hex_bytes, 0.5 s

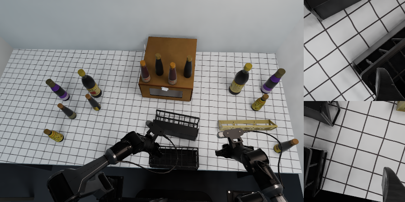R 240 861 183, -10 92 38, 99 6 12, 24. L -73 882 202, 25 95 16, 74 -8 -66, 23. Camera 1029, -9 90 43, 100 10 0

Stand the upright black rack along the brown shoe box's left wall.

7D593579379C8DE7A6C2590388989B63B8BCC27C17
